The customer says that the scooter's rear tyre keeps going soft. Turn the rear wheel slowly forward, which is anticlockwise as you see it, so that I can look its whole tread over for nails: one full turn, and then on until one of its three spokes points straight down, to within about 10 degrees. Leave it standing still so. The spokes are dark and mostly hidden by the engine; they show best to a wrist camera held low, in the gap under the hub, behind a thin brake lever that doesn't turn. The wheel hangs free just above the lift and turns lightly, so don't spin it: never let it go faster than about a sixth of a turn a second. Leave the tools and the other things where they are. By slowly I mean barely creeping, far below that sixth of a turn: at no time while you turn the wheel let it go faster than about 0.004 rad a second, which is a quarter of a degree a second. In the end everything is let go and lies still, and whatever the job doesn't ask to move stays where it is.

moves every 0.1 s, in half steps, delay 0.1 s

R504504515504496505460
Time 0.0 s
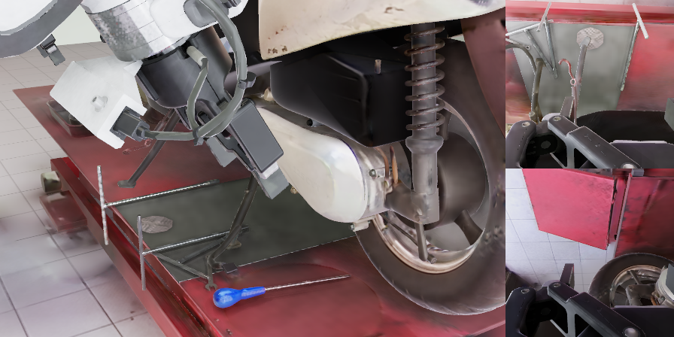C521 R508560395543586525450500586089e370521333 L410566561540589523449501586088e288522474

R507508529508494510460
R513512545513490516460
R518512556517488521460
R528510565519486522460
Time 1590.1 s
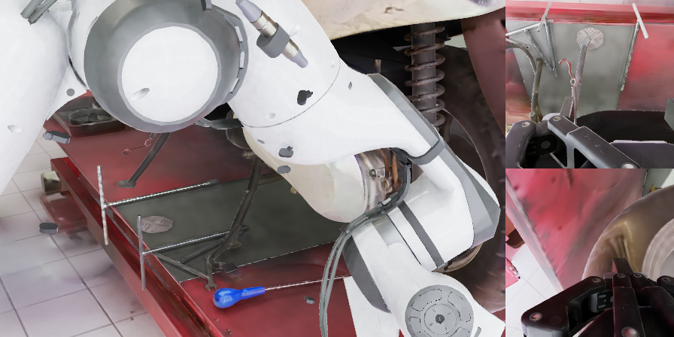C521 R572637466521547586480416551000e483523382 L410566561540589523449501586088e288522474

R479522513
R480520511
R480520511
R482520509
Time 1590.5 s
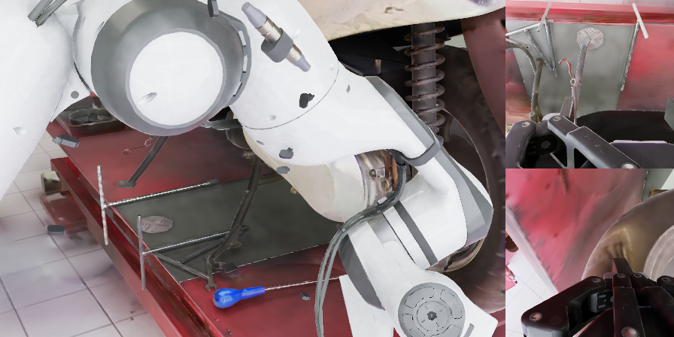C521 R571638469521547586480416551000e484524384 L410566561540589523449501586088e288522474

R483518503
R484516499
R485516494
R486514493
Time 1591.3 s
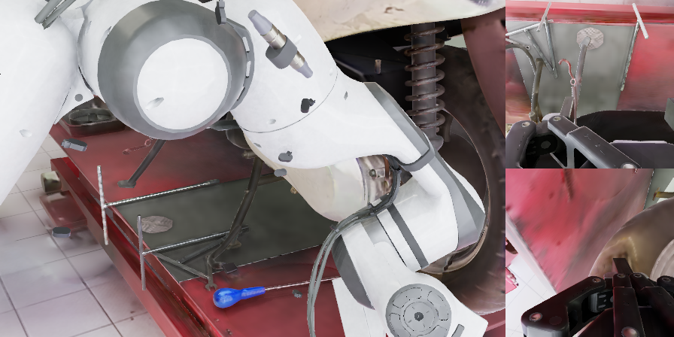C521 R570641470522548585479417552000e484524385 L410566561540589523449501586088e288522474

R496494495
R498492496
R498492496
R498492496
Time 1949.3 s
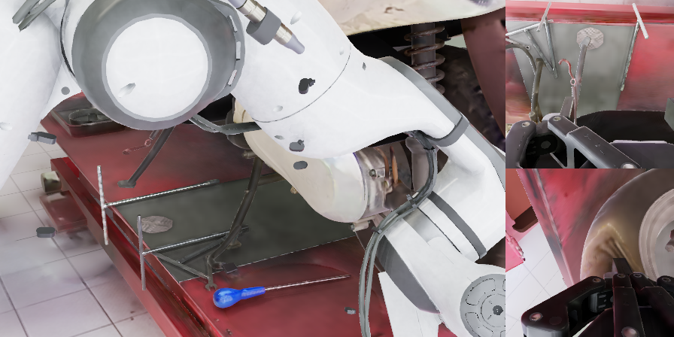C521 R581630457518549585479417552000e483522379 L410566561540589523449501586088e288522474

R522478489503506495500
R522478489502506497500
R522478489503506495500
R522478489502506494500
R522476489503506495500
R522476489502506497500
R522476489503506495500
R522478489502506494500
R522478489502506494500
R522478489502506494500
R522478489502506494500
R522478489502506494500
R522478489502506494500
R522478489502506494500
R522478489502506494500
R522478489502506494500
R522478489502506494500
R522478489502506494500
R522478489502506494500
R522478489502506494500
R522478489502506494500
R522478489503506495500
R522478489502506497500
R522478489503506495500
R522478489502506494500
R522478489503506495500
R522478489502506497500
R522478489503506495500
R522476489502506494500
R522476489503506495500
R522478489502506497500
R522476489502506497500
R522476489502506494500
R522478489503506495500
R522478489502508497500
R522478489503506495500
R522478489502506494500
R522478489503506495500
R522478489502506497500
R522478489503506495500
R522478489502506494500
R522478489503506495500
R522478489502506497500
R522476489503506495500
R522476489502506494500
R522476489503506495500
R522478489502506497500
R522476489503506495500
R522476489502506494500
R522476489502506497500
R522476489502508497500
R522478489502506497500
R522478489502506494500
R522478489502506494500
R522478489502506497500
R522478489502506494500
R522478489502506494500
R522478489502506494500
R522476489502506497500
R522476489502506494500
R522476489502506494500
R522478489503506495500
R522478489502506497500
R522478489503506495500
R522478489502506494500
R522478489503506495500
R522476489502506497500
R522476489503506495500
R522478489502506494500
R522478489502506494500
R522478489502506494500
R522478489502506494500
R522478489502506494500
R522478489502506494500
R522478489502506494500
R522478489502506494500
R522478489502506494500
R522478489502506494500
R522478489502506494500
R522478489502506494500
R522478489502506494500
R522478489502506494500
R522478489503506495500
R522478489502506497500
R522478489503506495500
R522478489502506494500
R522478489502506494500
R522478489502506497500
R522478489502506494500
R522476489502506494500
R522478489502506494500
R522478489502506497500
R522476489502506494500
R522476489502506494500
R522476489503506495500
R522476489502506497500
R522476489503506495500
R522476489502506494500
R522478489503506495500
R522478489502506497500
R522478489502506494500
R522476489502506494500
R522478489502506494500
R522478489502506497500
R522476489502506494500
R522476489502506494500
R522476489503506495500
R522476489502506497500
R522476489503506495500
R522476489502506494500
R522478489502506497500
R522478489502506497500
R522478489501506496500
R522478489502506494500
R522478489502506497500
R522478489502508497500
R522478489502506497500
R522478489502506494500
R522478489503506495500
R522478489502506497500
R522478489503506495500
R522478489502506494500
R522478489503506495500
R522478489502506497500
R522478489503506495500
R522478489502506494500
R522478489503506495500
R522478489502506497500
R522478489503506495500
R522478489502506494500
R522478489502506494500
R522478489502506494500
R522478489502506494500
R522478489502506494500
R522478489502506494500
R522478489502506494500
R522478489502506494500
R522478489502506494500
R522478489502506494500
R522478489502506494500
R522478489502506494500
R522478489502506494500
R522478489502506494500
R522478489503506495500
R522478489502506497500
R522478489503506495500
R522478489502506494500
R522478489503506495500
R522478489502506497500
R522476489503506495500
R522476489502506494500
R522478489502506494500
R522478489502506497500
R522478489501506496500
R522476489502506494500
R522478489502506497500
R522478489502508497500
R522478489502506497500
R522478489502506494500
R522478489503506495500
R522478489502506497500
R522478489503506495500
R522478489502506494500
R522478489503506495500
R522478489502506497500
R522478489503506495500
R522478489502506494500
R522478489503506495500
R522478489502506497500
R522478489503506495500
R522476489502506494500
R522476489503506495500
R522478489502506497500
R522478489503506495500
R522476489502506494500
R522476489502506497500
R522478489502506497500
R522478489502506497500
R522478489502506494500
R522478489503506495500
R522478489502506497500
R522478489503506495500
R522478489502506494500
R522478489503506495500
R522478489502506497500
R522478489503506495500
R522478489502506494500
R522478489503506495500
R522478489502506497500
R522478489503506495500
R522478489502506494500
R522478489502506494500
R522478489502506494500
R522478489502506494500
R522478489502506494500
R522478489502506494500
R522478489502506494500
R522478489502506494500
R522478489502506494500
R522478489502506494500
R522478489502506494500
R522478489502506494500
R522478489502506494500
R522478489502506494500
R522478489503506495500
R522478489502506497500
R522476489503506495500
R522476489502506494500
R522478489503506495500
R522478489502506497500
R522476489503506495500
R522476489502506494500
R522476489502506494500
R522478489502506497500
R522478489501506496500
R522476489502506494500
R522478489502506497500
R521478490502508497500
R521478490502506497500
R521478490502506494500
R521478490503506495500
R521478490502508497500
R521478490503506495500
R522478489502506494500
R522478489503506495500
R522478489502508497500
R522478489503506495500
R522478489502506494500
R522478489503506495500
R522478489502508497500
R522476489503506495500
R522476489502506494500
R522476489503506495500
R522478489502506497500
R522476489503506495500
R522476489502506494500
R522476489503506495500
R522478489502506497500
R522476489503506495500
R522476489502506494500
R522478489501506496500
R522478489502506497500
R522478489502506497500
R521478490502506494500
R521478490503506495500
R521478490502508497500
R521478490503506495500
R521478490502506494500
R521478490503506495500
R521478490502508497500
R521478490503506495500
R522478489502506494500
R521478490502506494500
R521478490502506494500
R521478490502506494500
R522478489502506494500
R521478490502506494500
R521478490502506494500
R521478490502506494500
R522478489502506494500
R521478490502506494500
R521478490502506494500
R521478490502506494500
R522478489502506494500
R521478490502506494500
R521478490503506495500
R522478489502508497500
R522478489503506495500
R522478489502506494500
R522478489503506495500
R522478489502508497500
R522478489503506495500
R522478489502506494500
R522478489503506495500
R522478489502506497500
R522478489503506495500
R522476489502506494500
R522478489503506495500
R522478489502506497500
R522476489503506495500
R522476489502506494500
R522476489503506495500
R522478489502506497500
R522476489503506495500
R522476489502506494500
R522478489502506494500
R522478489502506497500
R522478489501506496500
R522476489502506494500
R522478489502506497500
R521478490502508497500
R521478490502506497500
R521478490502506494500
R521478490503506495500
R521478490502508497500
R521478490503506495500
R522478489502506494500
R521478490503506495500
R521478490502508497500
R522478489503506495500
R522478489502506494500
R522478489503506495500
R522478489502506497500
R522478489503506495500
R522476489502506494500
R522478489503506495500
R522478489502506497500
R522476489503506495500
R522476489502506494500
R522476489503506495500
R522478489502506497500
R522476489503506495500
R522476489502506494500
R521478490502506494500
R521478490502506494500
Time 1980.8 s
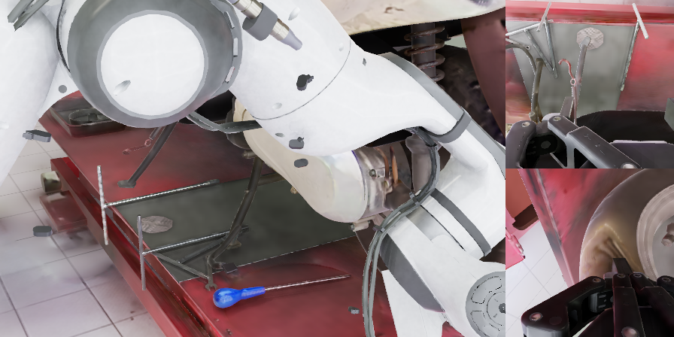C521 R582629455518549585479417552000e483521379 L410566561540589523449501586088e288522474

R521478490502506494500
R521478490502506494500
R521478490502506494500
R521478490502506494500
R521478490502506494500
R521478490502506494500
R522478489502506494500
R522478489502506494500
R521478490502506494500
R521478490502506494500
R521478490502506494500
R521478490501506496500
R521478490502508497500
R522478489501506496500
R522478489502506494500
R522478489501506496500
R521478490502508497500
R521478490502506497500
R521478490502506494500
R521478490503506495500
R521478490502508497500
R521478490503506495500
R521478490502506494500
R521478490503506495500
R522478489502508497500
R521478490503506495500
R521478490502506494500
R522478489503506495500
R522478489502506497500
R522476489503506495500
R521476490502506494500
R522476489503506495500
R522478489502506497500
R522476489503506495500
R521476490502506494500
R521478490501506496500
R521478490502506497500
R521478490501506496500
R521478490502506494500
R521478490502506497500
R521478490502508497500
R521478490502506497500
R521478490502506494500
R521478490502506494500
R521478490502506497500
R522478489502506494500
R522476489502506494500
R522476489502506494500
R522476489502506497500
R522476489503506495500
R521476490502506494500
R521478490503506495500
R521478490502508497500
R521478490503506495500
R521478490502506494500
R521478490503506495500
R521478490502508497500
R521478490503506495500
R521478490502506494500
R521478490502506494500
R521478490502506494500
R521478490502506494500
R521478490502506494500
R521478490502506494500
R521478490502506494500
R521478490502506494500
R521478490502506494500
R521478490502506494500
R521478490502506494500
R521478490502506494500
R521478490502506494500
R521478490502506494500
R521478490503506495500
R521478490502506497500
R521476490503506495500
R522476489502506494500
R522476489503506495500
R521476490502506497500
R522476489503506495500
R522476489502506494500
R521476490502506494500
R521478490502506497500
R522478489502506494500
R522476489502506494500
R522476489502506494500
R522476489502506497500
R521476490503506495500
R521476490502506494500
R521478490502506497500
R521478490502508497500
R521478490502506497500
R521476490502506494500
R521478490502506494500
R521478490502506497500
R521476490502506494500
R521476490502506494500
R521476490502506494500
R521476490502506497500
R522476489502506494500
R522476489502506494500
R521476490503506495500
R521476490502508497500
R521476490503506495500
R522476489502506494500
R522476489503506495500
R521476490502506497500
R521476490503506495500
R522476489502506494500
R521476490503506495500
R522476489502506497500
R522476489503506495500
R521476490502506494500
R521476490503506495500
R521478490502506497500
R521478490502506494500
R521476490502506494500
R521476490502506494500
R521476490502506497500
R522476489502506494500
R521476490502506494500
R521476490502506494500
R521478490502506494500
R521478490502506494500
R521476490502506494500
R521478490502506494500
R521478490502506494500
R521476490502506494500
R521478490502506494500
R521478490502506494500
R521476490502506494500
R521478490502506494500
R521478490502506494500
R521478490502506494500
R521478490503506495500
R521478490502508497500
R521476490503506495500
R521476490502506494500
R521476490503506495500
R521476490502506497500
R521476490503506495500
R522476489502506494500
R522476489503506495500
R521476490502506497500
R521476490503506495500
R522476489502506494500
R521476490503506495500
R521476490502506497500
R521476490503506495500
R521476490502506494500
R522476489503506495500
R522476489502506497500
R522476489503506495500
R521476490502506494500
R521476490503506495500
R521478490502508497500
R521478490503506495500
R521476490502506494500
R521476490502506494500
R521476490502508497500
R521476490502506494500
R521476490502506494500
R521476490502506494500
R521476490502506497500
R521476490502506494500
R521476490502506494500
R521476490503506495500
R521476490502506497500
R522476489502506494500
R522476489502506494500
R521476490503506495500
R521476490502508497500
R521476490503506495500
R521476490502506494500
R521476490503506495500
R521476490502506497500
R521476490503506495500
R521476490502506494500
R522476489503506495500
R522476489502506497500
R521476490503506495500
R521476490502506494500
R521476490502506494500
R521476490502506494500
R521476490502506494500
R521476490502506494500
R521476490502506494500
R521476490502506494500
R521476490502506494500
R521476490502506494500
R521476490502506494500
R521476490502506494500
R521476490502506494500
R521476490502506494500
R521476490502506494500
R521476490503506495500
R521476490502506497500
R521476490503506495500
R521476490502506494500
R521476490503506495500
R521476490502508497500
R521476490503506495500
R521476490502506494500
R521476490503506495500
R521476490502506497500
R521476490503506495500
R521476490502506494500
R521476490503506495500
R522476489502506497500
R522476489503506495500
R521476490502506494500
R521476490503506495500
R521476490502506497500
R521476490502506494500
R521476490502506494500
R521476490503506495500
R521476490502506497500
R521476490503506495500
R521476490502506494500
R521476490502506494500
R521476490502506497500
R521476490503506495500
R522476489502506494500
R521476490503506495500
R521476490502506497500
R521476490503506495500
R522476489502506494500
R522476489503506495500
R522476489502506497500
R521476490503506495500
R521476490502506494500
R521476490503506495500
R521476490502506497500
R521476490503506495500
R521476490502506494500
R521476490503506495500
R521476490502506497500
R521476490503506495500
R521476490502506494500
R521476490503506495500
R522476489502506497500
R522476489503506495500
R521476490502506494500
R521476490502506494500
R521476490502506494500
R521476490502506494500
R521476490502506494500
R521476490502506494500
R521476490502506494500
R521476490502506494500
R521476490502506494500
R521476490502506494500
R521476490502506494500
R521476490502506494500
R521476490502506494500
R521476490502506494500
R521476490502506494500
R521476490502506497500
R521476490502506494500
R521476490502506494500
R521476490503506495500
R521476490502506497500
R521476490503506495500
R521476490502506494500
R521476490503506495500
R521476490502506497500
R521476490503506495500
R521476490502506494500
R521476490503506495500
R521476490502506497500
R521476490503506495500
R521476490502506494500
R521476490503506495500
R521476490502506497500
R521476490503506495500
R521476490502506494500
R521476490503506495500
R521476490502506497500
R521476490503506495500
R522476489502506494500
R521476490503506495500
R521476490502506497500
R522476489503506495500
R522476489502506494500
R521476490503506495500
R521476490502506497500
R521476490503506495500
R522476489502506494500
R521476490503506495500
R521476490502506497500
R521476490503506495500
R521476490502506494500
R522476489503506495500
R522476489502506497500
R522476489503506495500
R521476490502506494500
R521476490503506495500
R521476490502506497500
R521476490502506494500
R521476490502506494500
R521476490503506495500
R521476490502506497500
R521476490503506495500
R521476490502506494500
R521476490502506494500
R521476490502506494500
R521476490502506494500
R521476490502506494500
R521476490502506494500
R521476490502506494500
R521476490502506494500
R521476490502506494500
R521476490502506494500
R521476490502506494500
R521476490502506494500
R521476490502506494500
R521476490502506494500
R521476490503506495500
R521476490502506497500
R521476490503506495500
R521476490502506494500
R521476490503506495500
R521476490502506497500
R521476490503506495500
R521476490502506494500
R521476490503506495500
R521476490502506497500
R521476490503506495500
R521476490502506494500
R521476490503506495500
R521476490502506497500
R521476490503506495500
R521476490502506494500
R521476490503506495500
R521476490502506497500
R521476490503506495500
R522476489502506494500
R521476490503506495500
R521476490502506497500
R521476490503506495500
R521476490502506494500
R522476489503506495500
R522476489502506497500
R522476489503506495500
R521476490502506494500
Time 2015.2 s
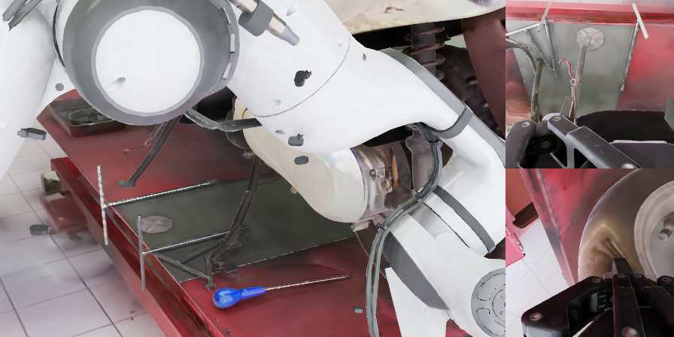C521 R583627454518549585480417552000e482520378 L410566561540589523449501586088e288522474

R521476490503506495500
R521476490502506497500
R521476490502506494500
R521476490502506494500
R521476490503506495500
R521476490502506497500
R521476490503506495500
R521476490502506494500
R521476490503506495500
R521476490502506497500
R521476490503506495500
R521476490502506494500
R521476490503506495500
R521476490502506497500
R521476490503506495500
R521476490502506494500
R521476490502506494500
R521476490502506497500
R521476490503506495500
R521476490502506494500
R521476490502506494500
R521476490502506494500
R521476490502506494500
R521476490502506494500
R521476490502506494500
R521476490502506494500
R521476490502506494500
R521476490502506494500
R521476490502506494500
R521476490502506494500
R521476490502506494500
R521476490502506494500
R521476490502506494500
R521476490503506495500
R521476490502506497500
R521476490503506495500
R521476490502506494500
R521476490503506495500
R521476490502506497500
R521476490503506495500
R521476490502506494500
R521476490503506495500
R521476490502506497500
R521476490503506495500
R521476490502506494500
R521476490503506495500
R521476490502506497500
R521476490503506495500
R521476490502506494500
R521476490503506495500
R522476489502506497500
R522476489503506495500
R521476490502506494500
R521476490503506495500
R521476490502506497500
R521476490502506494500
R521476490502506494500
R521476490503506495500
R521476490502506497500
R521476490503506495500
R521476490502506494500
R521476490503506495500
R521476490502506497500
R521476490503506495500
R521476490502506494500
R521476490503506495500
R521476490502506497500
R521476490503506495500
R521476490502506494500
R521476490503506495500
R521476490502506497500
R521476490503506495500
R521476490502506494500
R521476490503506495500
R521476490502506497500
R521476490503506495500
R522476489502506494500
R521476490503506495500
R521476490502506497500
R521476490503506495500
R521476490502506494500
R521476490502506494500
R521476490502506494500
R521476490502506494500
R521476490502506494500
R521476490502506494500
R521476490502506494500
R521476490502506494500
R521476490502506494500
R521476490502506494500
R521476490502506494500
R521476490502506494500
R521476490502506494500
R521476490502506494500
R521476490503506495500
R521476490502506497500
R521476490503506495500
R521476490502506494500
R521476490503506495500
R521476490502506497500
R521476490503506495500
R521476490502506494500
R521476490503506495500
R521476490502506497500
R521476490503506495500
R521476490502506494500
R521476490503506495500
R522476489502506497500
R522476489503506495500
R521476490502506494500
R521476490503506495500
R521476490502506497500
R521476490502506494500
R521476490502506494500
R521476490503506495500
R521476490502506497500
R521476490503506495500
R521476490502506494500
R521476490503506495500
R521476490502506497500
R521476490503506495500
R521476490502506494500
R521476490503506495500
R521476490502506497500
R521476490503506495500
R521476490502506494500
R521476490503506495500
R521476490502506497500
R521476490503506495500
R521476490502506494500
R521476490503506495500
R521476490502506497500
R521476490503506495500
R521476490502506494500
R521476490503506495500
R521476490502506497500
R521476490503506495500
R521476490502506494500
R521476490503506495500
R521476490502506497500
R521476490503506495500
R521476490502506494500
R521476490502506494500
R521476490502506494500
R521476490502506494500
R521476490502506494500
R521476490502506494500
R521476490502506494500
R521476490502506494500
R521476490502506494500
R521476490502506494500
R521476490502506494500
R521476490502506494500
R521476490502506494500
R521476490502506494500
R521476490503506495500
R521476490502506497500
R521474490503506495500
R521476490502506494500
R521476490503506495500
R521476490502506497500
R521476490503506495500
R521476490502506494500
R521476490502506494500
R521476490502506497500
R521476490503506495500
R521476490502506494500
R521476490503506495500
R521476490502506497500
R521476490503506495500
R521476490502506494500
R521476490503506495500
R521474490502506497500
R521474490503506495500
R521476490502506494500
R521476490503506495500
R521476490502506497500
R521476490503506495500
R521476490502506494500
R521476490503506495500
R521476490502506497500
R521476490503506495500
R521476490502506494500
R521476490503506495500
R521476490502506497500
R521476490503506495500
R521476490502506494500
R521476490503506495500
R521476490502506497500
R521476490503506495500
R521476490502506494500
R521476490503506495500
R521476490502506497500
R521476490503506495500
R521476490502506494500
R521476490503506495500
R521476490502506497500
R521476490503506495500
R521476490502506494500
R521476490503506495500
R521476490502506497500
R521476490503506495500
R521474490502504494500
R521476490502504494500
R521476490502506494500
R521476490502506494500
R520476492502506494500
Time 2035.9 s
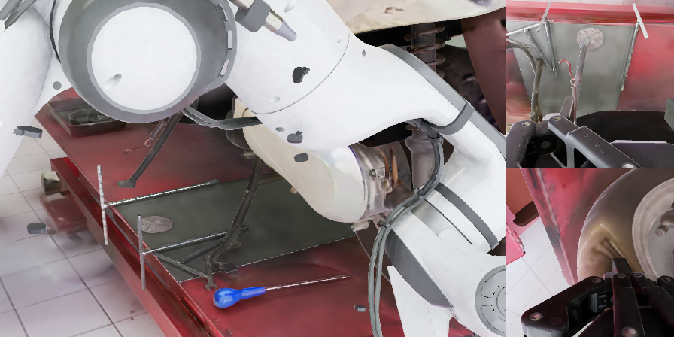C521 R583626453518550585479417553000e482520378 L410566561540589523449501586088e288522474

R520476492502506494500
R520476492502506494500
R520476492502506494500
R520476492502506494500
R520476492502506494500
R520476492502506494500
R520476492502506494500
R520478492502506494500
R520476492502506494500
R520476492503506495500
R520476492502508497500
R521476490503506495500
R521476490502506494500
R521476490503506495500
R521476490502508497500
R521476490503506495500
R521476490502506494500
R521476490503506495500
R521476490502506497500
R521476490503506495500
R521476490502506494500
R521476490503506495500
R521476490502506497500
R521476490503506495500
R521476490502506494500
R521476490503506495500
R521476490502506497500
R521476490503506495500
R521476490502506494500
R521476490503506495500
R521476490502506497500
R521476490503506495500
R521476490502506494500
R521476490503506495500
R521476490502506497500
R521476490503506495500
R521476490502506494500
R521476490503506495500
R521476490502506497500
R521476490503506495500
R521476490502506494500
R521476490503506495500
R521476490502506497500
R521476490503506495500
R521476490502506494500
R521476490503506495500
R521476490502506497500
R521476490503506495500
R521476490502506494500
R521476490503506495500
R521476490502506497500
R521476490503506495500
R521476490502506494500
R521476490503506495500
R521476490502506497500
R521476490503506495500
R521476490502506494500
R521476490502506494500
R521476490502506494500
R521476490502506494500
R521476490502506494500
R521476490502506494500
R521476490502506494500
R521476490502506494500
R521476490502506494500
R521476490502506494500
R521476490502506494500
R521476490502506494500
R521476490502506494500
R521476490502506494500
R521476490503506495500
R521476490502506497500
R521476490503506495500
R521476490502506494500
R521476490503506495500
R521476490502506497500
R521476490503506495500
R521476490502506494500
R521476490503506495500
R521476490502506497500
R521476490503506495500
R521476490502506494500
R521476490503506495500
R521476490502506497500
R521476490503506495500
R521476490502506494500
R521476490503506495500
R521476490502506497500
R521476490503506495500
R521476490502506494500
R521476490503506495500
R521476490502506497500
R521476490503506495500
R521476490502506494500
R521476490503506495500
R521476490502506497500
R521476490503506495500
R521476490502506494500
R521476490503506495500
R521476490502506497500
R521476490503506495500
R521476490502506494500
R521476490503506495500
R521476490502506497500
R521476490503506495500
R521476490502504494500
R521476490503506495500
R521476490502506497500
R520476492503506495500
R520476492502506494500
R520476492503506495500
R520476492502506497500
R520476492503506495500
R520476492502506494500
R520476492503506495500
R520476492502506497500
R520476492503506495500
R520476492502506494500
R520476492502506494500
R520476492502506494500
R520476492502506494500
R520476492502506494500
R520476492502506494500
R520476492502506494500
R520476492502506494500
R520476492502506494500
R520476492502506494500
R520476492502506494500
R520476492502506494500
R520476492502506494500
R520476492502506494500
R520476492503506495500
R520476492502506497500
R520476492503506495500
R520476492502506494500
R520476492503506495500
R520476492502506497500
R521476490503506495500
R521476490503504492500
R521476490503506495500
R521476490502506497500
R520476492503506495500
R520476492503504492500
R520476492503506495500
R520476492502506497500
R521476490503506495500
R521476490503504492500
R520476492503506495500
R520476492502506497500
R521476490503506495500
R521476490503504492500
R521476490503506495500
R521476490502506497500
R521476490503506495500
R521476490503504492500
R520476492503506495500
R520476492502506497500
R520476492503506495500
R520476492503504492500
R520476492503506495500
R520476492502506497500
R520476492503506495500
R520476492503504492500
R521476490503506495500
R521476490502506497500
R521476490503506495500
R521476490503504492500
R521476490503506495500
R520476492502506497500
R520476492502506494500
R520476492503504492500
R520476492502506494500
R520476492502506497500
R520476492502506494500
R520476492503504492500
R521476490502506494500
R521476490502506497500
R521476490502506494500
R521476490503504492500
R520476492503504492500
R520476492503504492500
R520476492503504492500
R520476492503504492500
R520476492503504492500
R520476492503504492500
R520476492503504492500
R520476492503504492500
R520476492503504492500
R520476492503504492500
R520476492503504492500
R520476492503504492500
R520476492503504492500
R520476492503506495500
R520476492502506497500
R520476492503506495500
R520476492503504492500
R520476492503506495500
R520476492502506497500
R520476492503506495500
R520476492503504492500
R521476490502506494500
R521476490502506497500
R521476490503506495500
R520476492503504492500
R520476492503506495500
R520476492502506497500
R520476492503506495500
R520476492503504492500
R520476492502506494500
R520476492502506497500
R520476492502506494500
R520476492503504492500
R521476490502506494500
R521476490502506497500
R521476490502506494500
R520476492503504492500
R520476492503506495500
R520476492502506497500
R520476492503506495500
R520476492503504492500
R520476492503506495500
R520476492503506495500
R520476492503506495500
R520476492503504492500
R521476490503506495500
R521476490503506495500
R521476490503506495500
R521476490503504492500
R520476492503506495500
R520476492502506497500
R520476492502506494500
R520476492503504492500
R520476492502506494500
R520474492502506497500
R520476492502506494500
R520476492503504492500
R520476492503506495500
R520476492502506497500
R520476492503506495500
R520476492503504492500
R520476492503504492500
R520476492503504492500
R520476492503504492500
R520476492503504492500
R520476492503504492500
R520476492503504492500
R520476492503504492500
R520476492503504492500
R520476492503504492500
R520476492503504492500
R520476492503504492500
R520476492503504492500
R520476492503504492500
R520476492503506495500
R520476492502506497500
R520476492503506495500
R520476492503504492500
R520476492503506495500
R520474492503506495500
R520474492503506495500
R520476492503504492500
R521474490503506495500
R521474490503506495500
R521474490503506495500
R520476492503504492500
R520476492502506494500
R520476492502506497500
R520476492502506494500
R520476492503504492500
R520476492502506494500
R520476492502506497500
R520476492502506494500
R520476492503504492500
R520476492502506494500
R520476492502506497500
R520476492502506494500
R520474492503504492500
R520476492502506494500
R520476492502506497500
R520476492502506494500
R520474492503504492500
R520476492502506494500
R520476492502506497500
R520476492502506494500
R520474492503504492500
R520476492502506494500
R520476492502506497500
R520476492502506494500
R520474492503504492500
R520474492502506494500
R520474492502506497500
R520476492502506494500
R520476492503504492500
